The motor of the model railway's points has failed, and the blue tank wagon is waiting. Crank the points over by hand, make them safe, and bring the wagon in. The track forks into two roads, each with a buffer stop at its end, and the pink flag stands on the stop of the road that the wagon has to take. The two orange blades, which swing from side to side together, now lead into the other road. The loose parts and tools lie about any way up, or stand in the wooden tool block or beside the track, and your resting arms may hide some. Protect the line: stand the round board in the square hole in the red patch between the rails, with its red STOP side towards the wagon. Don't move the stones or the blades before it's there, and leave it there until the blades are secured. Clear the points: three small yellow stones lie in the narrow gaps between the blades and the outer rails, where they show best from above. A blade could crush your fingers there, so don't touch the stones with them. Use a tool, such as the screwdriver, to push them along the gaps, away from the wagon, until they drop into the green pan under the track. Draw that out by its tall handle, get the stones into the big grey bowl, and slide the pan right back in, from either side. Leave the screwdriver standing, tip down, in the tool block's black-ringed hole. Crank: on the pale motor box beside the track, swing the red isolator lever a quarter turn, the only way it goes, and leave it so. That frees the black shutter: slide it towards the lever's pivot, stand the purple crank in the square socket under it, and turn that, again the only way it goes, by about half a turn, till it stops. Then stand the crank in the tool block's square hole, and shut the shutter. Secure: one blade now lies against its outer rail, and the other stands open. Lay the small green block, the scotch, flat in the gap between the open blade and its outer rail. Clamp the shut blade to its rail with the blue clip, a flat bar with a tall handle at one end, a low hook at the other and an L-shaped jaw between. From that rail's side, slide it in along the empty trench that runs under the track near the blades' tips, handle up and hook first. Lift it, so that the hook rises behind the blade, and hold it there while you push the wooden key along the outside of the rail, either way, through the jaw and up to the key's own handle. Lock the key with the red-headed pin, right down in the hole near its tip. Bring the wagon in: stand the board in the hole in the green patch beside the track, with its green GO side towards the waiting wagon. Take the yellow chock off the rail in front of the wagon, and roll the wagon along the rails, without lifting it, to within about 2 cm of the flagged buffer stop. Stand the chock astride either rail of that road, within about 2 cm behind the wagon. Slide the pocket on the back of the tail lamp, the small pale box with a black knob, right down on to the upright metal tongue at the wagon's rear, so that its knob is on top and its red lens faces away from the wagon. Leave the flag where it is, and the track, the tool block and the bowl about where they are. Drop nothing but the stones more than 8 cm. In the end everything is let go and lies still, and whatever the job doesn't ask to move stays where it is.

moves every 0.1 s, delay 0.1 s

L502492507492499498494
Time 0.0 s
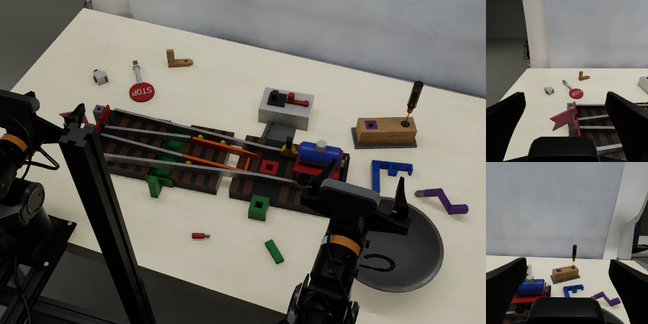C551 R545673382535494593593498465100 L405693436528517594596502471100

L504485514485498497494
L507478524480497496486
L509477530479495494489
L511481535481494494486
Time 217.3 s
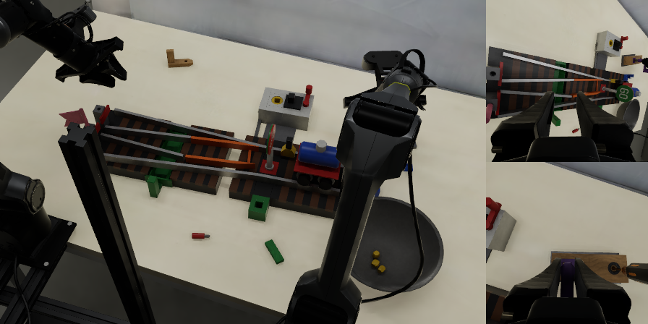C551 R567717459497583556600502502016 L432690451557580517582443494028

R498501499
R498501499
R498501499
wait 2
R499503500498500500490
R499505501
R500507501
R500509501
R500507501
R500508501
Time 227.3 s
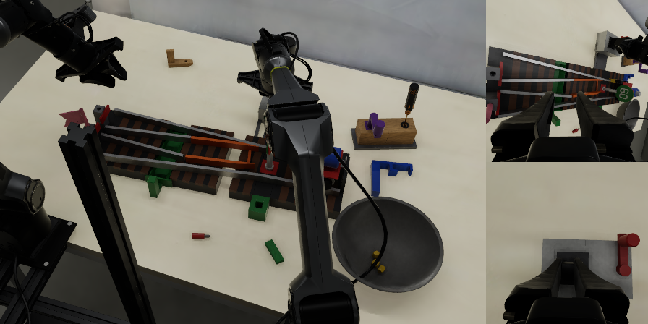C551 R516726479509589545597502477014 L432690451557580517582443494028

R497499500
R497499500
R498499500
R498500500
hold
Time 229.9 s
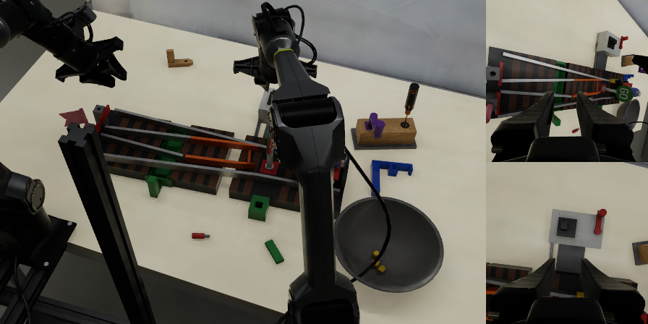C551 R514702461507592538599498487030 L432690451557580517582443494028

R494493467493492500500
R493494462492491500500
R493495455490490500500
R494496467493493500500
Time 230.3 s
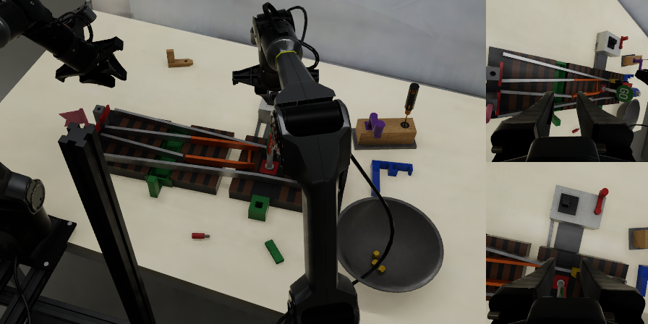C551 R513700450505595531600496496030 L432690451557580517582443494028

R494498467493492500500
R494501462492491500500
R493502454490489500500
R494501466492492501500
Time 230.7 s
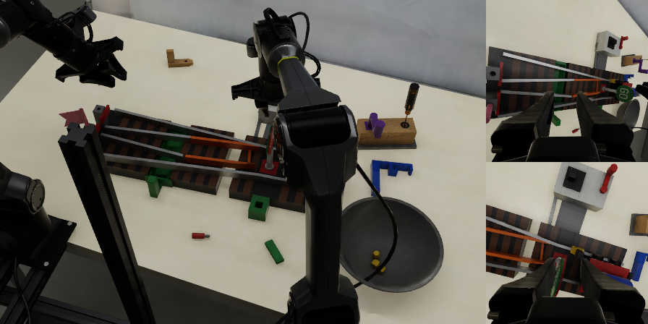C551 R513699439504597524600495505030 L432690451557580517582443494028

R494504466492492501506
R494508462492492501506
R494511455490490500500
R495507468493493500500
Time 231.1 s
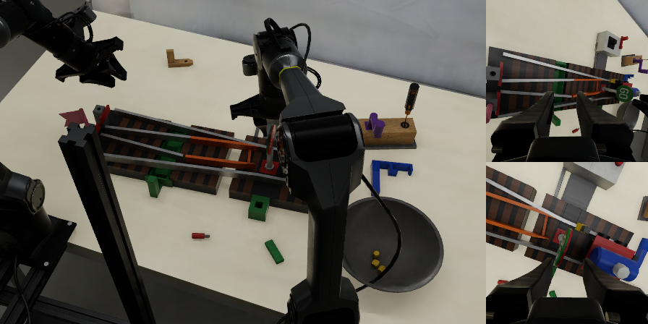C551 R512700428503599516599495514036 L432690451557580517582443494028

R494509469493493501500
R494513465493492501500
R495517458491490500500
R494520459491490500505
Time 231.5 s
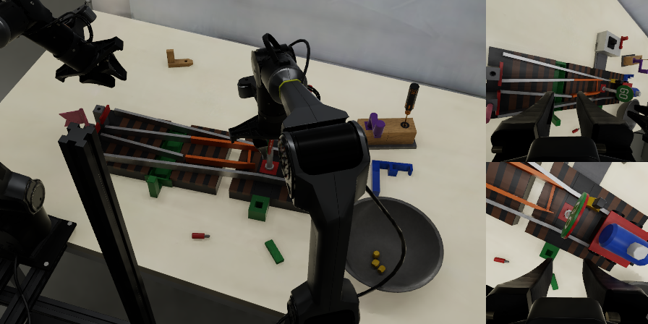C551 R511704416503600508597496523036 L432690451557580517582443494028

R494522462492490501505
R494524464493491501500
R495516476496494502500
R495519478496495501500
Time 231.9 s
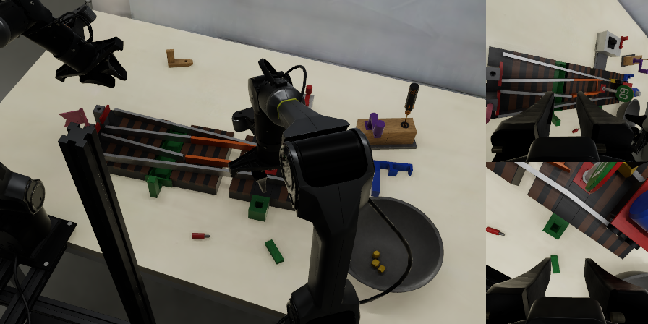C551 R511711404503600499594497533040 L432690451557580517582443494028

R494524476496494501500
R495528473495494501500
R495521479496495501500
R496519485497496502500
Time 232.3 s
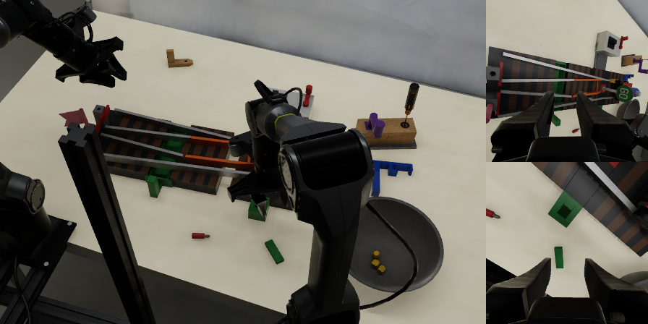C551 R511719395504600494592499539040 L432690451557580517582443494028

R496519489498497502500
R496520490498498501500
R497519491
R497516492
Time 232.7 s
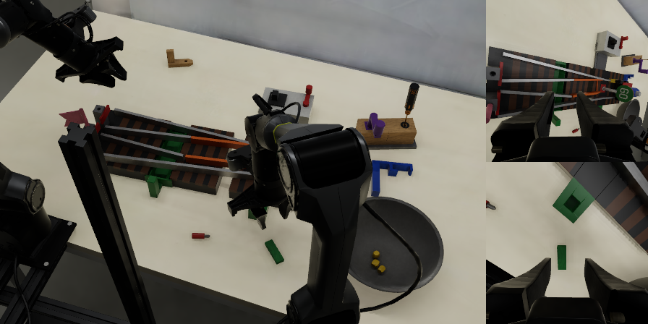C551 R510724393504600493591500542040 L432690451557580517582443494028

R498514493498499501500
R498512493
R498512493
R497512493497499501500
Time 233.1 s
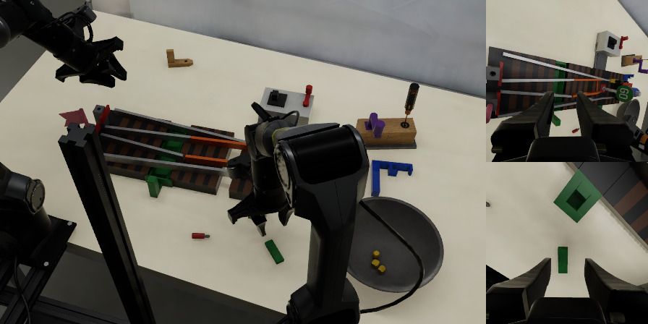C551 R510727391504600493590500543040 L432690451557580517582443494028

R497512493497499501500
R497509493
R498506494
R498504495
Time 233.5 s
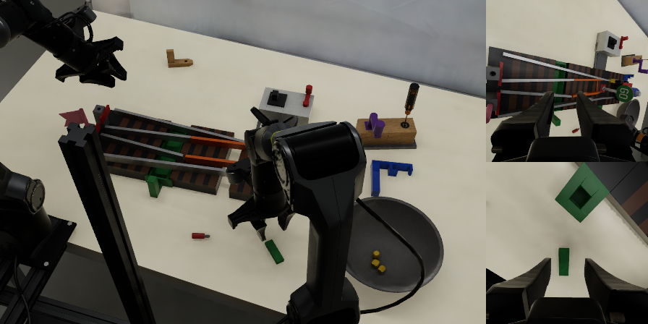C551 R510729391503600492590500543040 L432690451557580517582443494028

R498503496
R498503496
R497503496
R498503496
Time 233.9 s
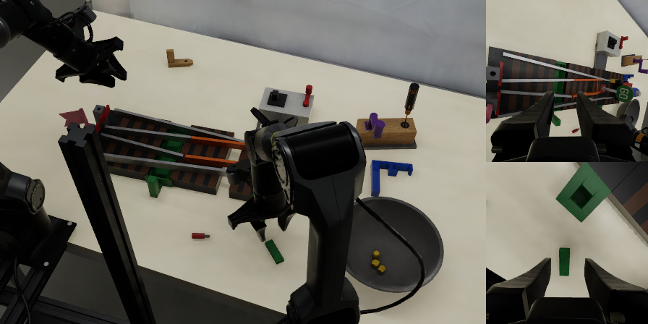C551 R510730390503600491590501543040 L432690451557580517582443494028

R499502497
hold
hold
hold
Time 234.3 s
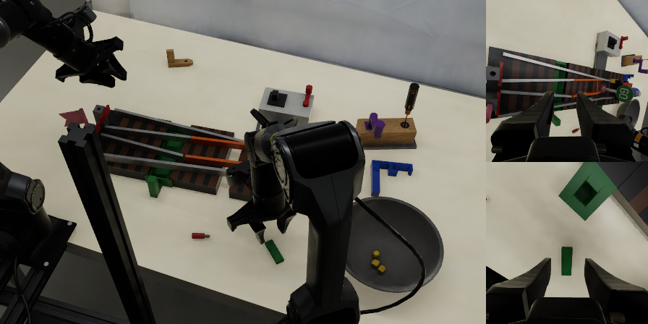C551 R510730389503599490590502543040 L432690451557580517582443494028

R500507499
R500512498
R500514498
R500509499
R500507500
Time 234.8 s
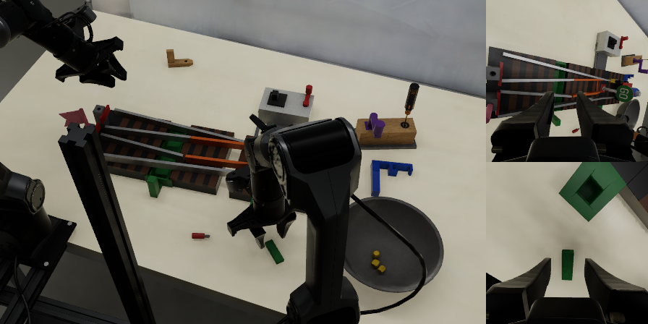C551 R510734389503599490590502544040 L432690451557580517582443494028

R500507500
R501508499
R501508499
R501507499
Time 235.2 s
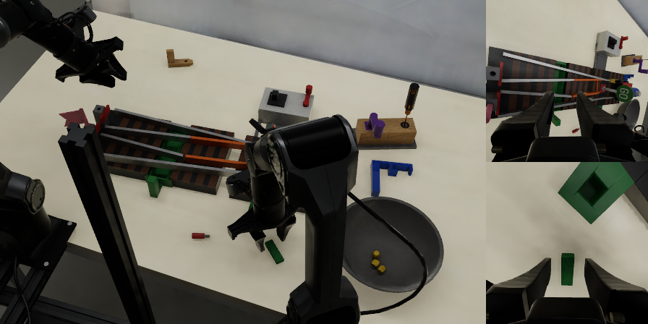C551 R510736388503599490590502544040 L432690451557580517582443494028

R500507499
R500505499501500500487
R500503500501500500487
R500501500500500499494
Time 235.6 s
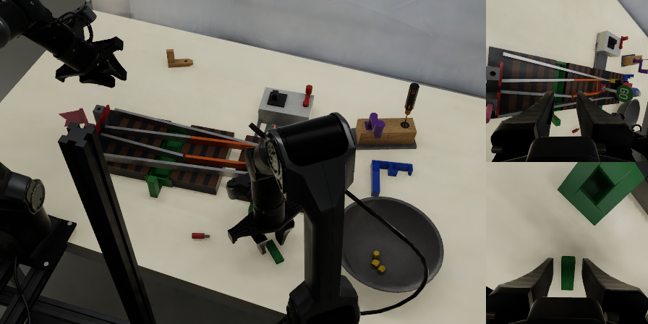C551 R510738388503600491590502544029 L432690451557580517582443494028

hold
hold
hold
R501499502501500500493
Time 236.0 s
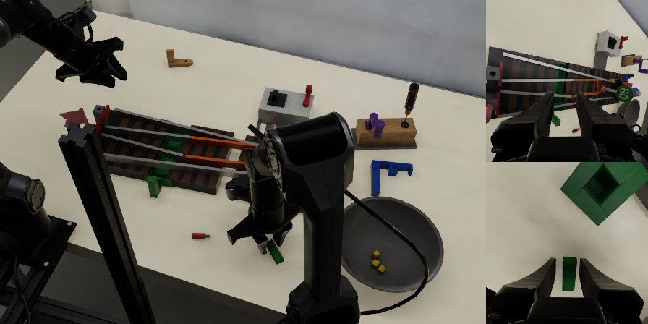C551 R510739388503600490590502544028 L432690451557580517582443494028

R501499502501500500493
hold
hold
hold
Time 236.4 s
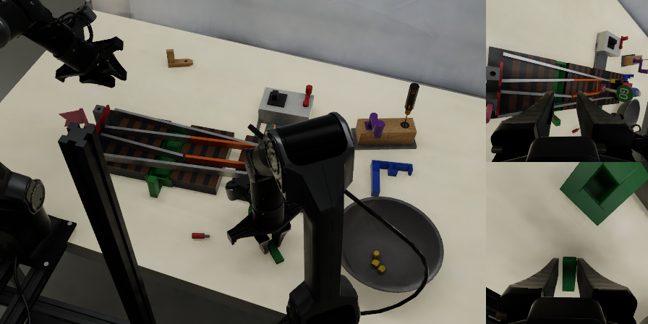C551 R510739388503600490590502544022 L432690451557580517582443494028

hold
R500499500500500500479
R500499500500500500479
R500499501500500500486
R500499501500500500486
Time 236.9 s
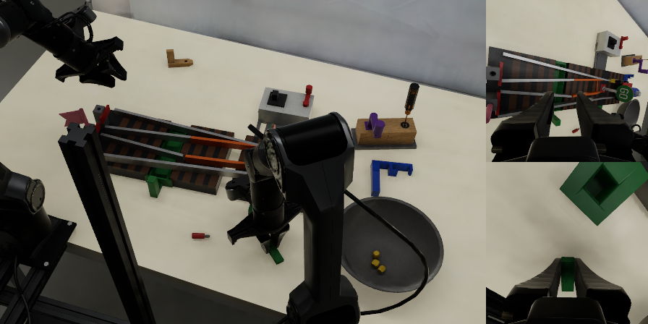C551 R510739388503600491590502544016 L432690451557580517582443494028

R499499501501500500486
hold
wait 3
R500492500
R500484500
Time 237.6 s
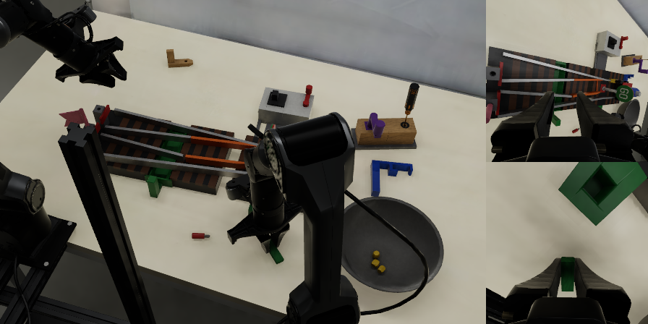C551 R510738388503600491590501544016 L432690451557580517582443494028

R496473505500497501490
R492466508500493501490
R483465517500486502490
R475467524501481504490
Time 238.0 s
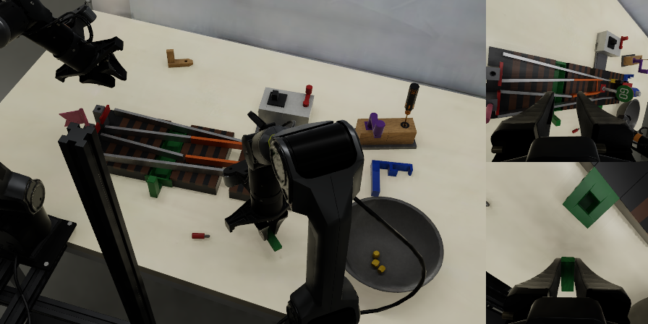C551 R508730392502600494588501547016 L432690451557580517582443494028

R472473527501479504490
R472478527501480504490
R479487518499485503490
R479491517499485503490
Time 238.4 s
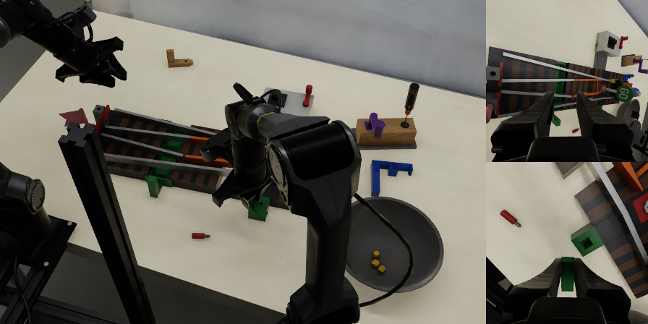C551 R499720403499600500575501566015 L432690451557580517582443494028

R476492520500483504490
R479494516499486503490
R477495519500484504490
R475495521500483504490
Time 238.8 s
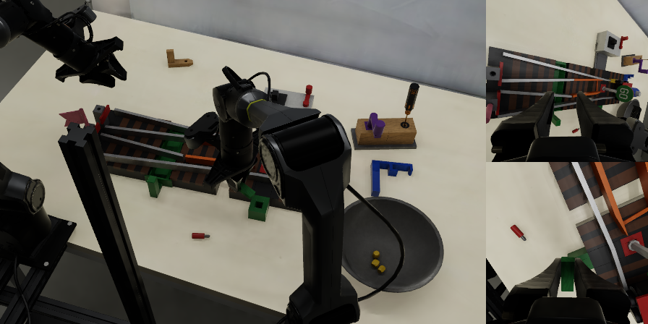C551 R492716411495600502562502579015 L432690451557580517582443494028

R479497517499486503490
R477498518500485504490
R475499521500482504490
R479500517499485503490
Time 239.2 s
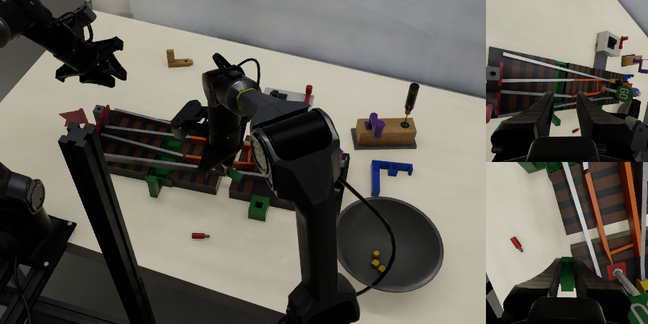C551 R485715420491599504546501589015 L432690451557580517582443494028

R478502518500485503490
R478504517500485504490
R478505517500486504490
R482509513499488503490
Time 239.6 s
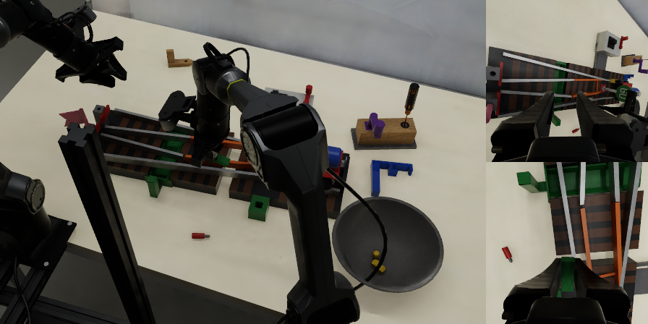C551 R479715427487599505533500594015 L432690451557580517582443494028

R486512509499491502490
R488513506498492502490
R490512505498494502490
R491510504499495502490
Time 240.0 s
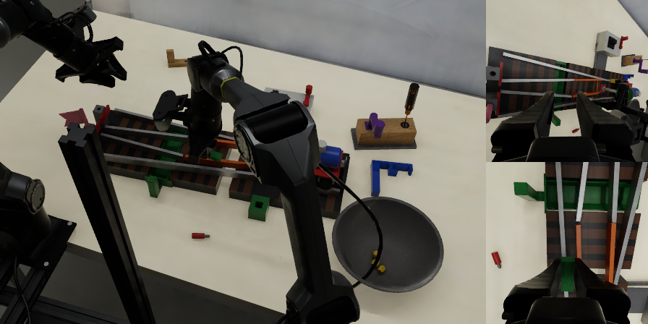C551 R475718431485599504524500597015 L432690451557580517582443494028

R491509503499496502490
R491508503499496502490
R491508504500496502490
R491508505500497502490
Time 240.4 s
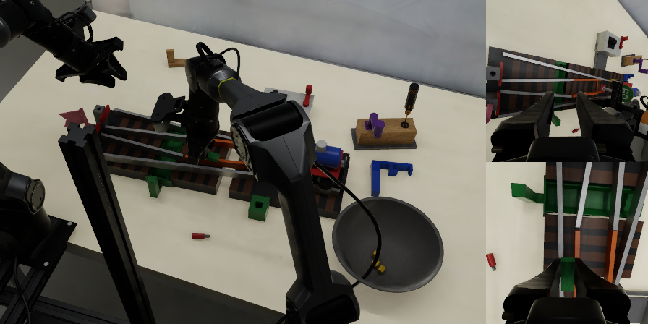C551 R474720432485599502519501598015 L432690451557580517582443494028

R493506503500498502490
R494504502
R495503501
R495503500
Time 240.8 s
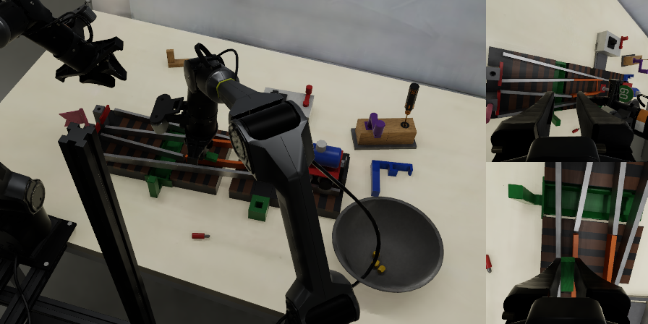C551 R473721433485599502517500598015 L432690451557580517582443494028

R495503500
R495503500
R496502500
R498501500
hold
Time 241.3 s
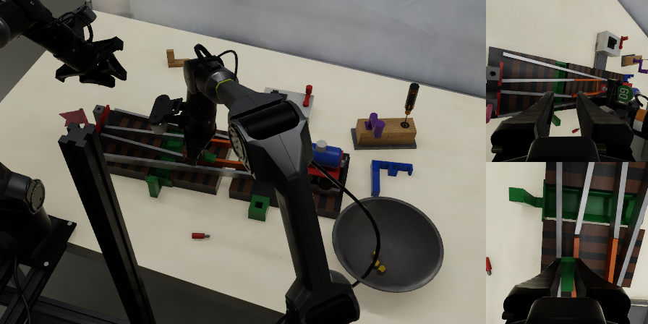C551 R472722433483599502517501599015 L432690451557580517582443494028

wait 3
R500502500
R499504500
R499506500
R500507499
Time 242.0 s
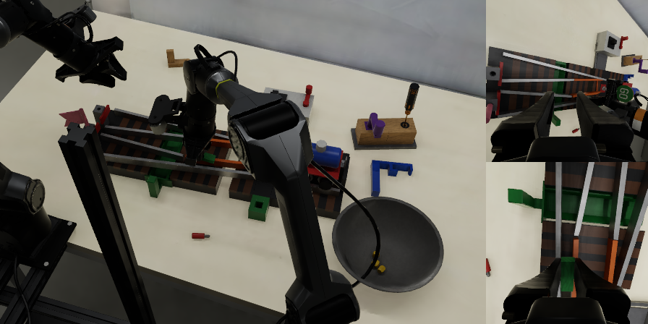C551 R472722433483599502517501599015 L432690451557580517582443494028

R500508499
R501509498
R501511497
R502512496
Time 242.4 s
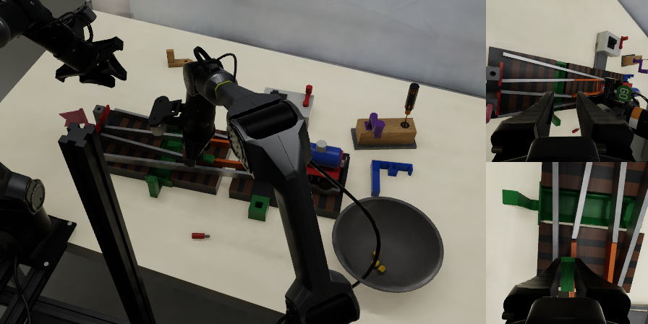C551 R471724434482598503517500599015 L432690451557580517582443494028

R502511496
R502511496
R502511496
R502511496
R502511496
R502511496
R502510496
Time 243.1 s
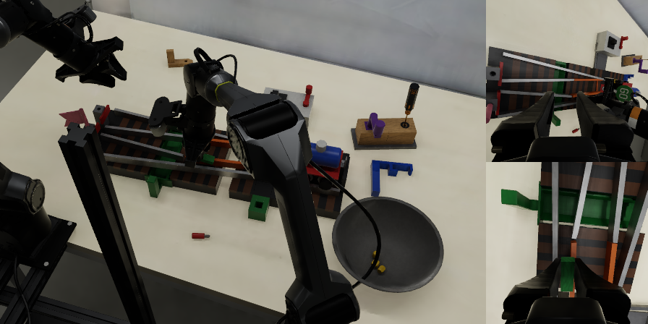C551 R471724434482598504517499599015 L432690451557580517582443494028

R502510496
R502510496
R502510496
R502510496
R502510496
R502510496
R502510496
R502507496
R502505495
R502503495
R503501494
R503501494
R503501495
R502501495
R502501494
R502502494
R503501495
R502501495
R502501495
R502501495
R502501495
R502501496
R501501497
hold
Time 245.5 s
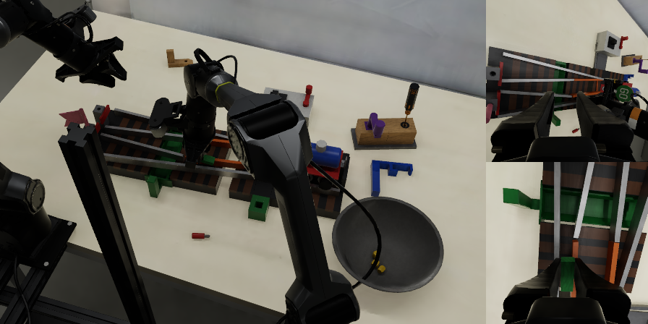C551 R472725433483598503517500599016 L432690451557580517582443494028

R500498502
R500498501
R500498501
R500498501
R500499501
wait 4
R499500502
R498502502
R498504502
